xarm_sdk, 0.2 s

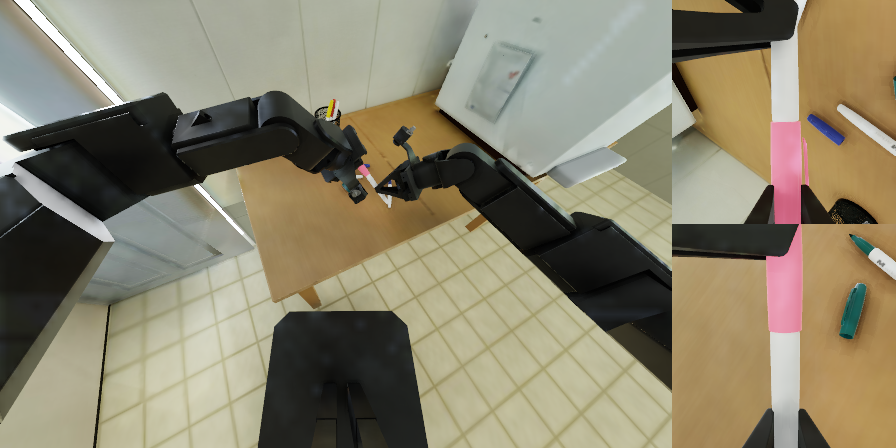R 526 -88 112, 22 72 -66, 80 -52 -30, 10. L 567 -29 154, 50 -54 -68, -13 72 -68, 11. Base. Camera 220 25 470, 50 -1 -87, -1 -100 0
right.set_servo_cartesian([525.8, -88.5, 112.0, -155.2, -43.5, 39.4])
right.set_gripper_position(86)
left.set_servo_cartesian([567.3, -29.1, 153.8, -134.9, 16.6, -153.6])
left.set_gripper_position(97)
base.move(0.0, 0.0, 0.0)

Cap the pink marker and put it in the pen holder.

right.set_servo_cartesian([525.9, -88.6, 112.1, -155.0, -43.4, 39.2])
right.set_gripper_position(206)
left.set_servo_cartesian([565.6, -32.6, 154.1, -134.9, 16.7, -153.7])
left.set_gripper_position(0)
